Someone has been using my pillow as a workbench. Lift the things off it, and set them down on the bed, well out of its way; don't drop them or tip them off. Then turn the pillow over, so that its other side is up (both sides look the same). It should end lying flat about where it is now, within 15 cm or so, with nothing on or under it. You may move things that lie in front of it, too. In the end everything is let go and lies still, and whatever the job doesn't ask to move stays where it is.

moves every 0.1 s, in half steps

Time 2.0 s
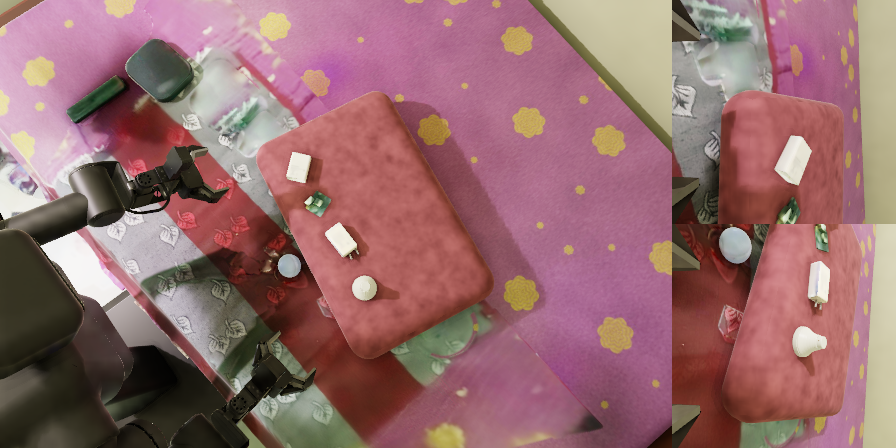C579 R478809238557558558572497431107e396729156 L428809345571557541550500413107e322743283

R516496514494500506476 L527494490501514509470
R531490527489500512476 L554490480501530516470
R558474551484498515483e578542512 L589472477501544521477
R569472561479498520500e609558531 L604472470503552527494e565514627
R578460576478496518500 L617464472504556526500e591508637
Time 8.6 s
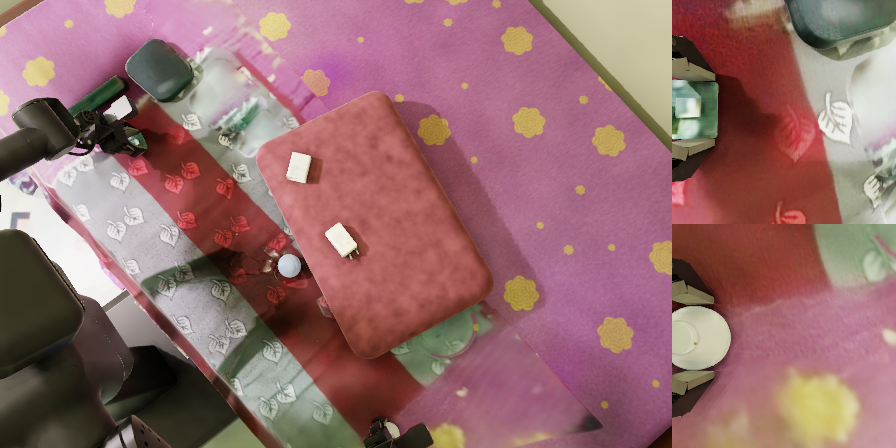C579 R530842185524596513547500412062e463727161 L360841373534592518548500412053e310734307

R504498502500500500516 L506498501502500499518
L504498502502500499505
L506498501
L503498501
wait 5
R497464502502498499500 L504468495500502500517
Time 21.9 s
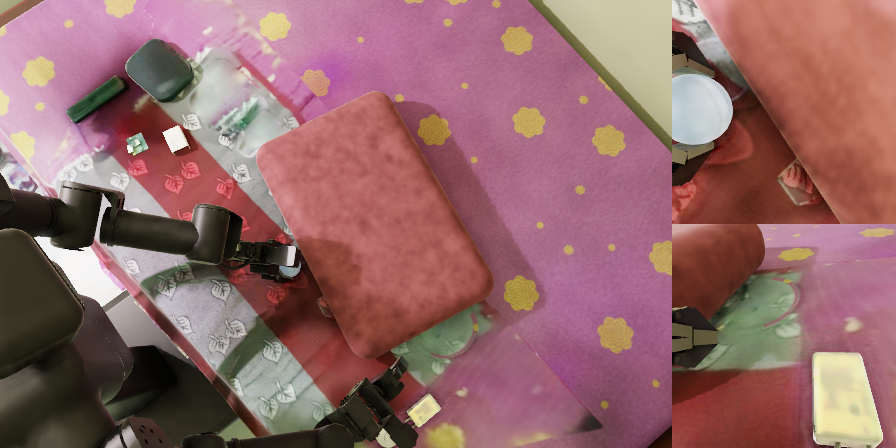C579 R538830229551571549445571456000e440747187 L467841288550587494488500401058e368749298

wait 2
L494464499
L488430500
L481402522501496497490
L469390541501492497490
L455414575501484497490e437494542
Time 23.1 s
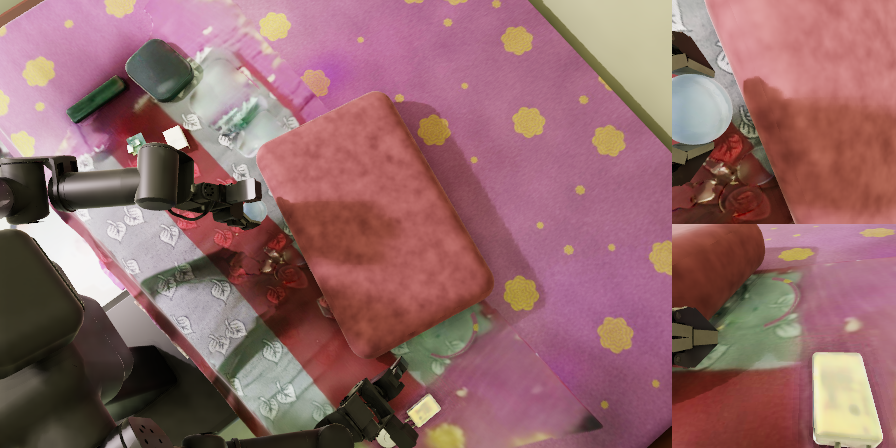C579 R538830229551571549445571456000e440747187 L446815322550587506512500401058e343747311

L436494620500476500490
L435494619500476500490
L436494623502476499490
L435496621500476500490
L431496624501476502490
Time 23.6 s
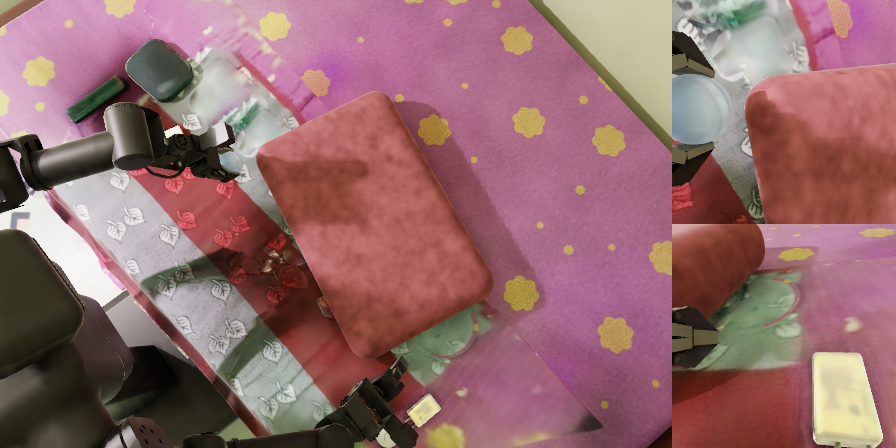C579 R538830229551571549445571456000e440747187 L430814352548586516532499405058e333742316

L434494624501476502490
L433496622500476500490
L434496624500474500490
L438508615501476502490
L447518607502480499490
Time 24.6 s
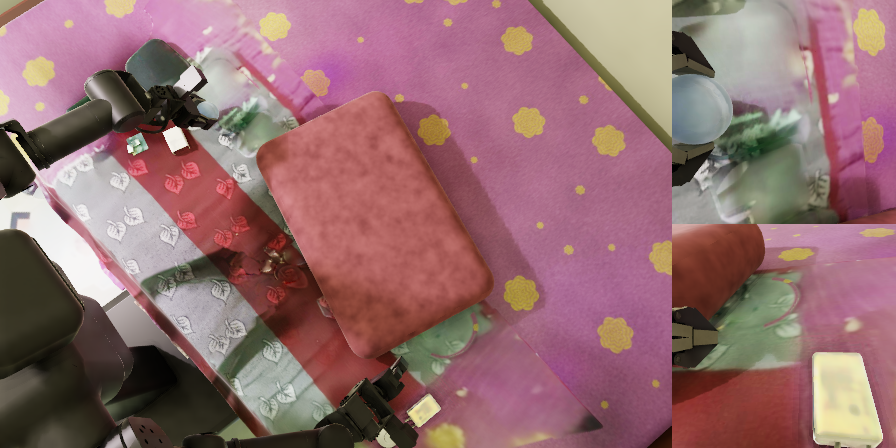C579 R538830229551571549445571456000e440747187 L410831390542586528555500417058e337740323

L501566497
L500544500
L499528498
L500512500500500500522
L499504498500500500522
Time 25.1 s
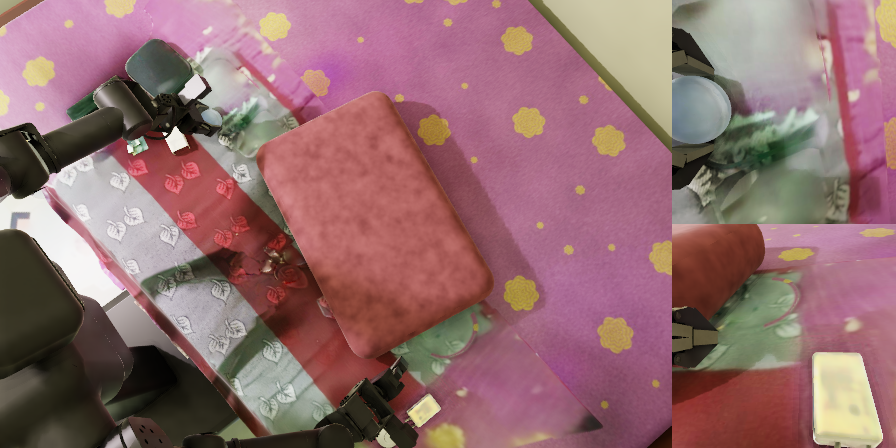C579 R538830229551571549445571456000e440747187 L410840390542586528555500417068e342742323

L500500500500500500516
hold
hold
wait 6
L498468497
L495436492497498499500
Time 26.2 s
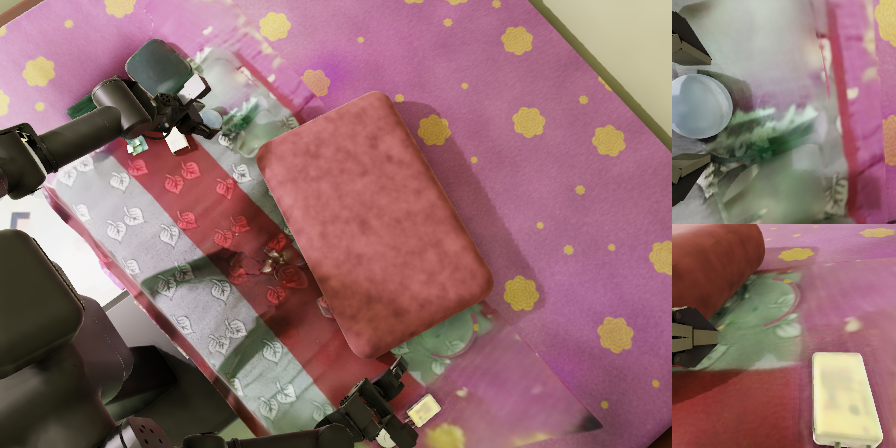C579 R538830229551571549445571456000e440747187 L410836388542587527555499417078e341742322

L515416493488484489500
L536412489477472482500
L561444492472462478460
L575476500468458475460
L581494494464456473460
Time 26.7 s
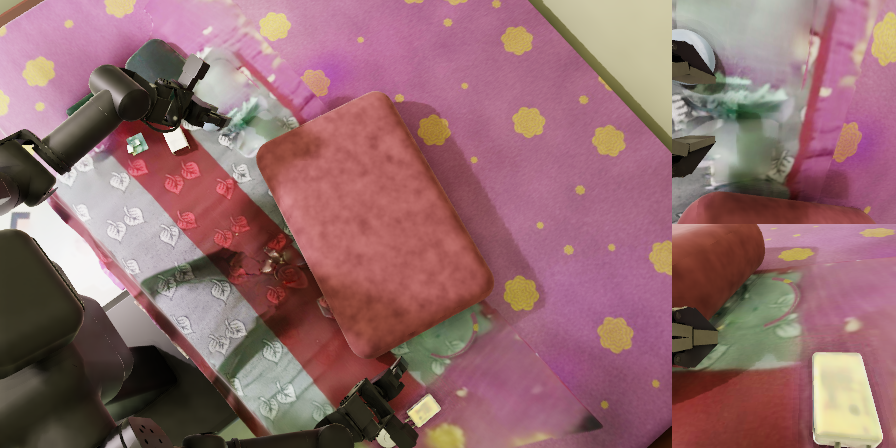C579 R538830229551571549445571456000e440747187 L423823385550585519574470440043e346744319

L580494499465456475460
L581498497465456475463
L582496498465456475477
L582498496462456474494
L581496497462456474500
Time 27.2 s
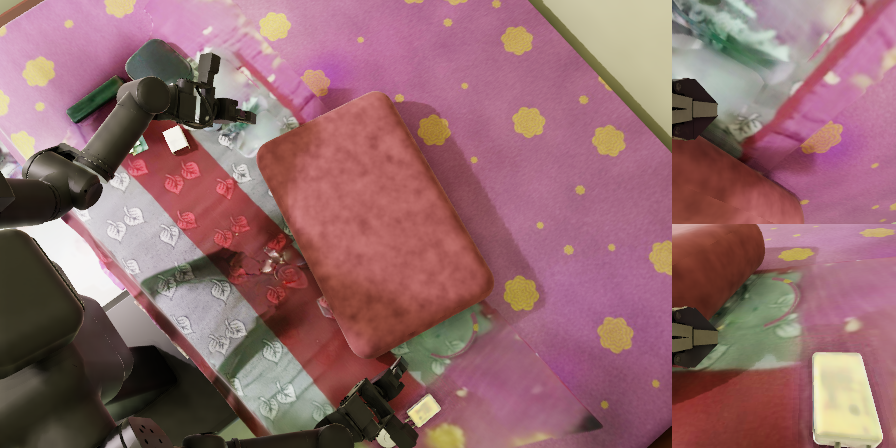C579 R538830229551571549445571456000e440747187 L443823383562577514579440486000e367744317

L579500495462456474500e551488506
L579504495465456475500e544484510
L548536494477474486500
L528558492486488492500
L506538499494494499500
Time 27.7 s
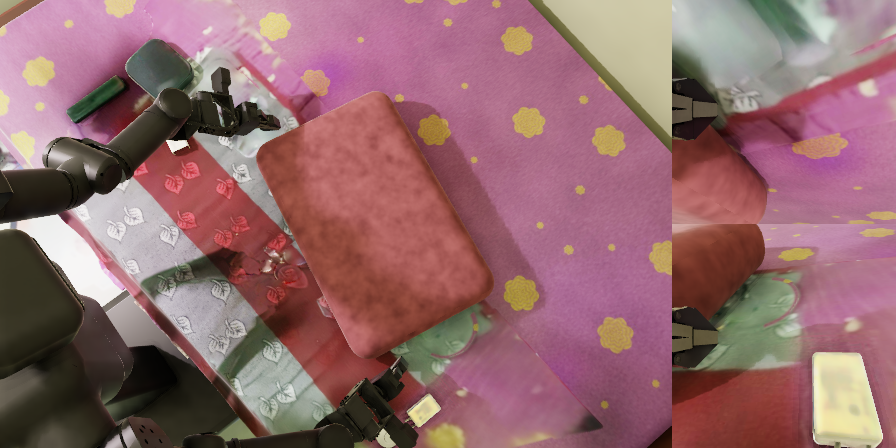C579 R538830229551571549445571456000e439747187 L457829382569570516567429520000e377739322

L503508498
hold
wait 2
R490500518 L509502480
R481500538 L519502462
R469504552 L525502449
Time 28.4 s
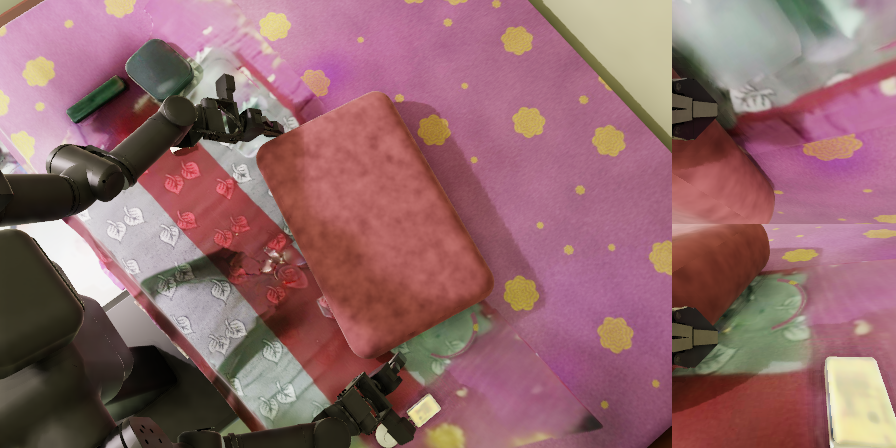C579 R537830233552571548445571456000e437748188 L460830378569571516568429520000e377741317

R469502552e478504502 L522500453
R457502518500496500500e470500471 L481500448
R433504499503488501500 L446502433496498498500e422544421
R411508478502488503500 L409512408496500500500
R401504470502488503500 L393512397498500501500
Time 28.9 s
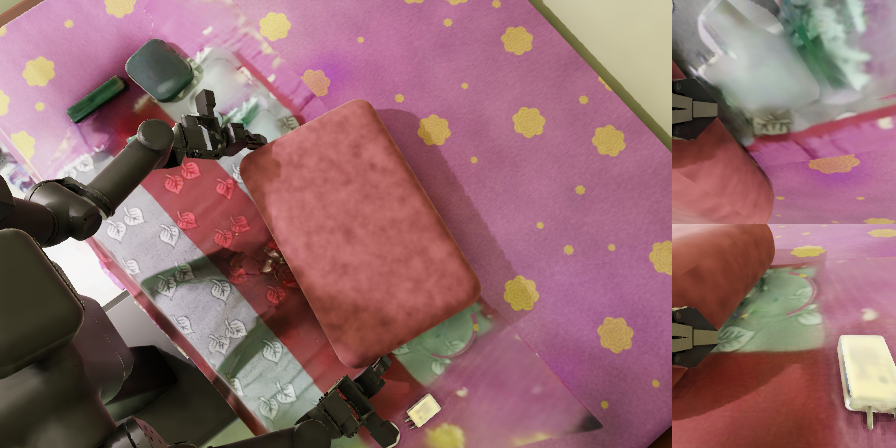C579 R526830229552571548447571454000e427747181 L446829368568571521566429524000e363749300

R397504468504488502500e440478424 L390506397497498499500
R397504468504488502500e447470420 L391506394497498499500
R394508467500484504500 L389506395497498499500
R395506469503486505500 L390506397497498499500
R410504476502488503500 L412506409496500500500
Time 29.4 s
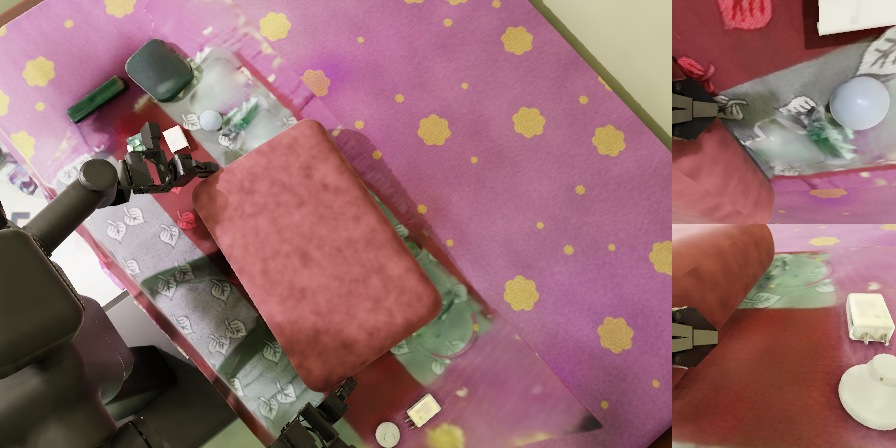C579 R505830216549570552450571450000e415741165 L415829349566570526565429527000e336748279

R423504482502490503500e472468452 L433506419494500499500e422468459
R464504480503492505500e506474456 L459504464e440478502
R496504474503494505500 L472504501496506500500
R542504488 L503502546
R578504496 L522502576
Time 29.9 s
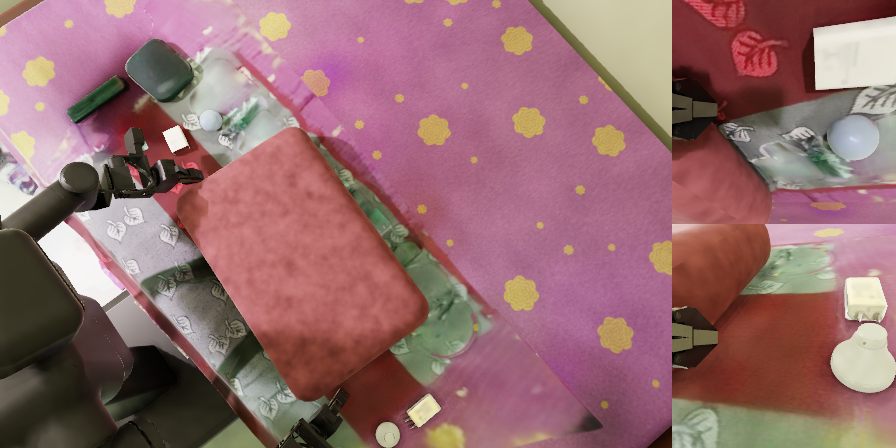C579 R504830210545571555450570449000e418738159 L408830348566571523565430529000e327745281

R604496538 L567496588e534516592
R610498566 L597498583e553516599
R614496587 L616498576
R618498586 L620498578
R615496586 L616494583
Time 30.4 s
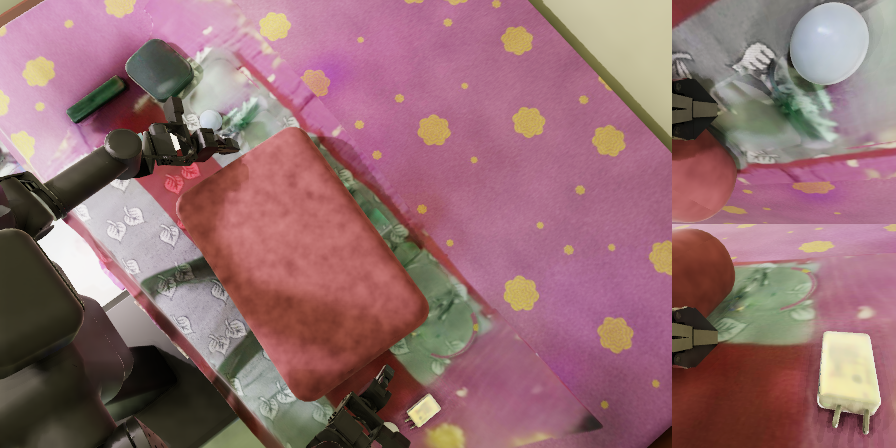C579 R532831226545571554450570449000e442742173 L433831369566571523565430529000e344749303

R612494583 L614494580
R588494568 L590494564
R568494552 L569492549e568474563
R533500526 L533498526e532482539
R512496511 L511498510
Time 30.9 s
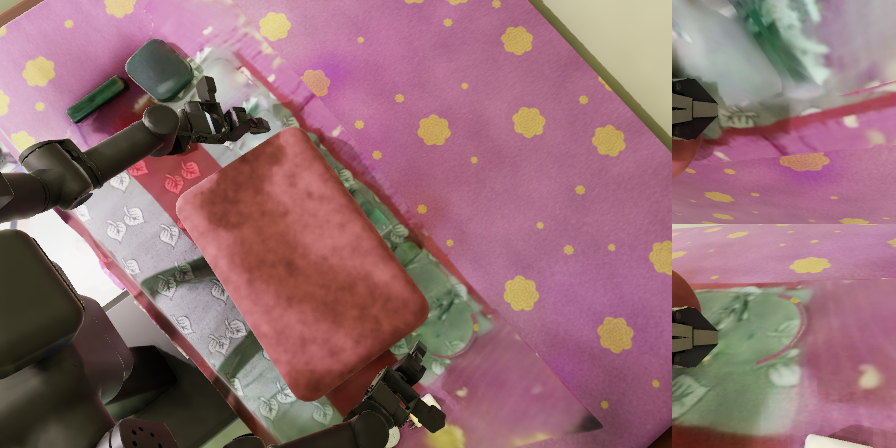C579 R550830239545570555451571450000e461739187 L450830381567571524565429529000e362745318

hold
R496504500
R496504500
R496504500
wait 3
R488500519 L513500475
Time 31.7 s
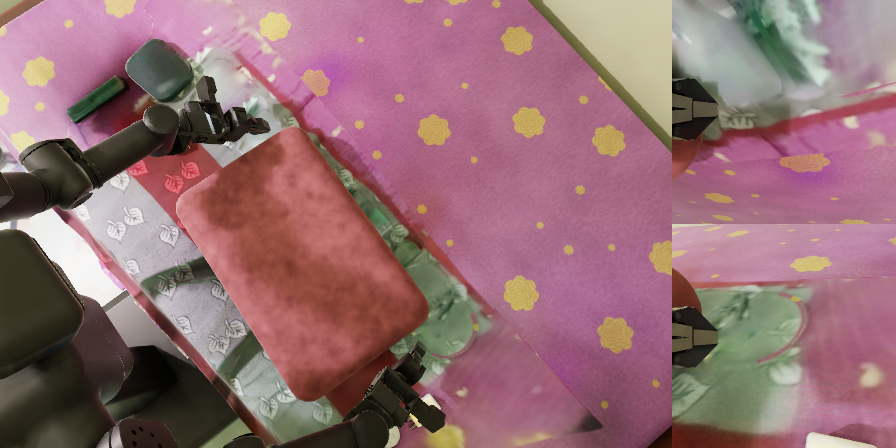C579 R549830239545571555451571449000e461740188 L450830381566571524565429529000e362745317

R477500538500498500500 L525500454
R470500547 L533502444
R472500541 L531500455
R478500533 L524498463
R476500534 L528498461
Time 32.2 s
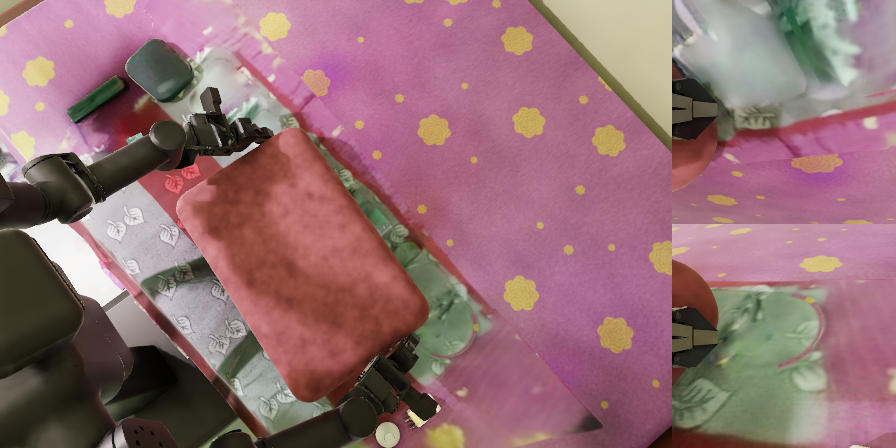C579 R546830244547571553451570449000e455742188 L453830375565571527565430529000e362747312

R485468536502494503500 L535468469496504498500e487500501
R493438538503494505500 L541438474493506497500e479500508
R505400546508494505500 L554400480496512498500
R509380549506492506500 L558378487494512499500
R515366554507492503500 L564364493492512495500
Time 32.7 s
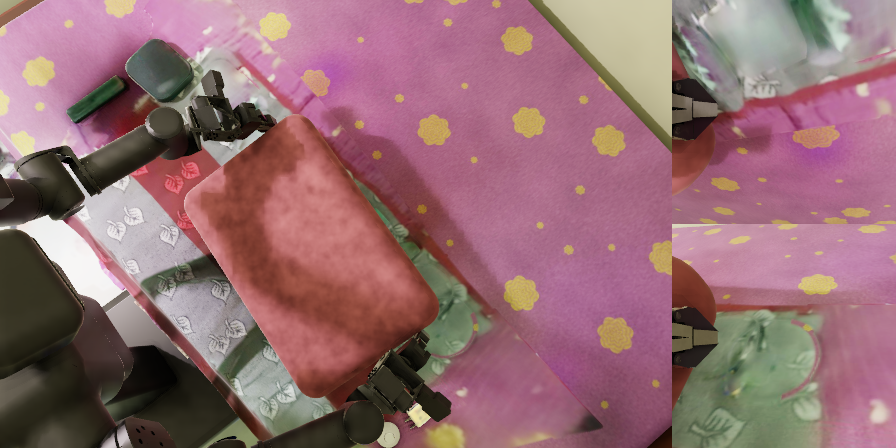C579 R549811247543575550446566447000e453743186 L458812377561575524568434533000e359746314

R515364554507492503500 L567362493494512494500
R518366555509492504500 L570360494494512494500
R523362556511490503500 L572360495493514493500e528478541
R526364557511490503500 L577360499495516489500e535472551
R529364557512490500500 L579366498496516490500
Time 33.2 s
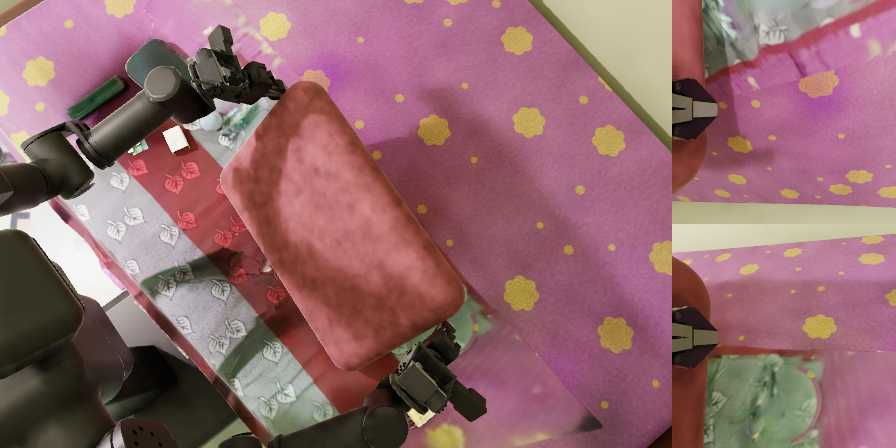C579 R557780252538576552444564447000e457741187 L468780384563576517569436533000e363742322

R514368548522490486500 L564370486504518476500
R497374537531488474500 L549374476513520461500
R437432502542484455500e410526432 L491430444526520444500
R391480474552484436500 L446478414539522426500
R355538449532486461500 L410534391523520455500e348526420
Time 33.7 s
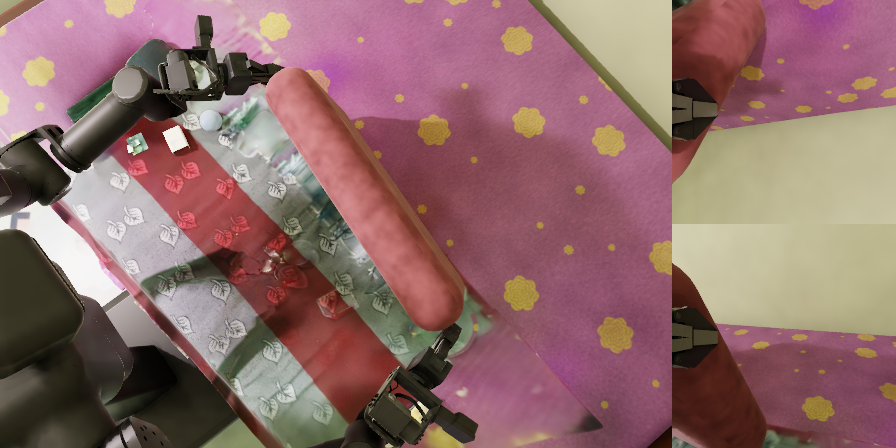C579 R551761248558538572476592470000e444743176 L465761381589538524537408510000e349744318

R350542450518488479500e358498421 L402538389511518476500e370506428
R360534453507490493500 L410532394504516491500
R362534457500490504500 L413534396497514499500
R365540458497488511500 L415536398493514504500
R365542458497488514500e411444433 L415538398489516509500
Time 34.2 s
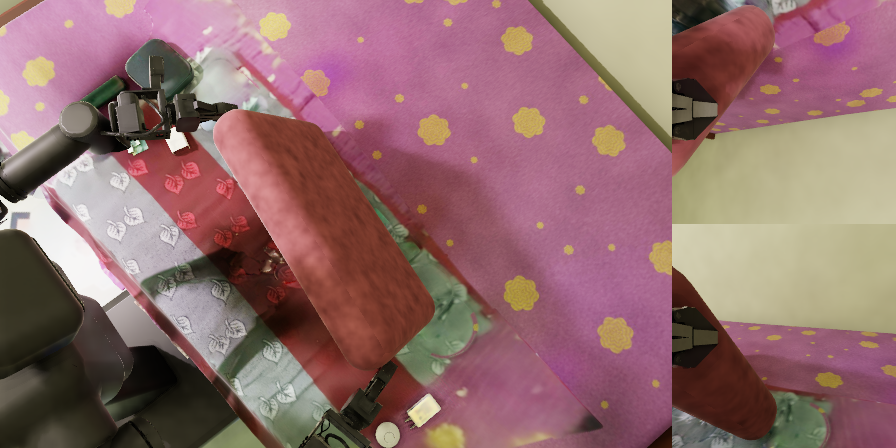C579 R522772229557536574479593471000e414738160 L438771364591536520535407507000e322742303

R368544460496490517500e421434431 L417546398486516511500
R371552463494490520500 L418550400485514514500
R379566470492492524500 L425566408483512518500
R387574474491494527500e462450465 L437578415482512521500
R426594499491496527500e502478477 L479598440482510523500
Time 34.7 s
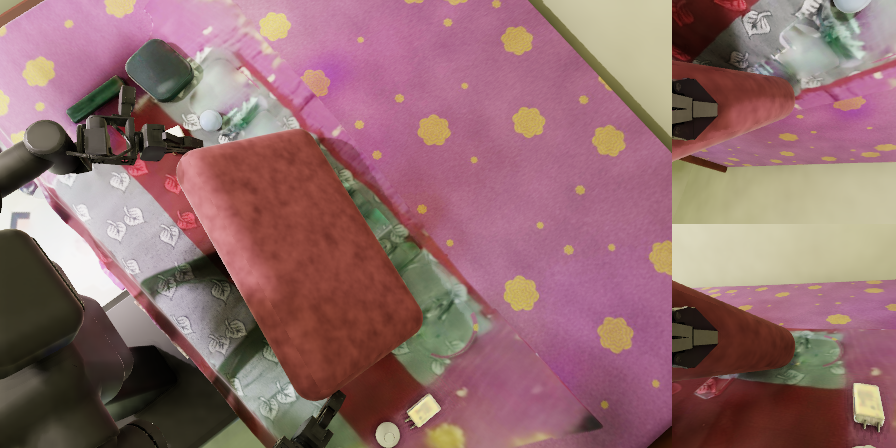C579 R498790214550554568461584462000e401726150 L417790351584554512552416516000e309735296

R461614520488498526500 L516616462483508525500
R513598551490502518500 L566600489487504517500
R547576572493506511500 L596580510493502511500
R571556587496506505500e577558551 L618562523500502507500
R579548592498506501500e583552554 L623556527501500506500
